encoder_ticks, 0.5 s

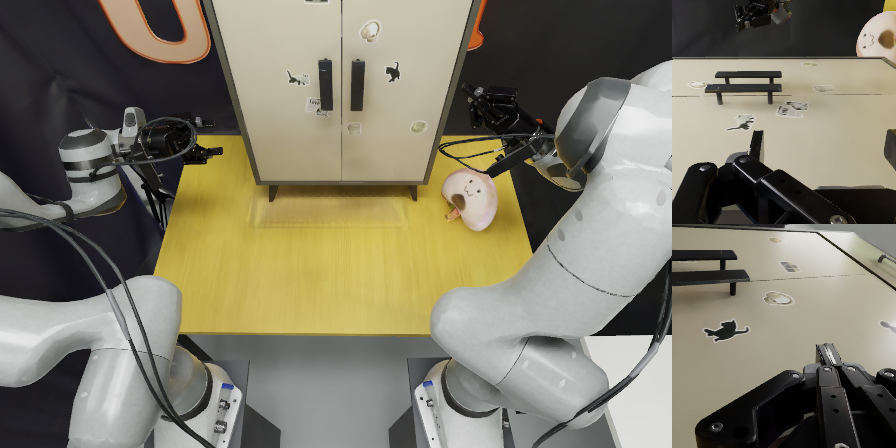R joints -37 23 4 -127 96 64 -55, 547 -310 564, 37 81 46, -19 -41 89, 0. L joints -93 -60 111 -120 -33 116 35, 549 258 431, 14 -99 -3, 0 3 -100, 88. Camera -153 -26 1139, 53 0 -85, -1 -100 -1
1631,2304,2090,606,3144,2774,1427,0,988,1360,3314,684,1667,3369,2449,88

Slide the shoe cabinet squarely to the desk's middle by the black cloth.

1629,2298,2092,596,3156,2771,1425,0,996,1362,3309,676,1664,3372,2452,88
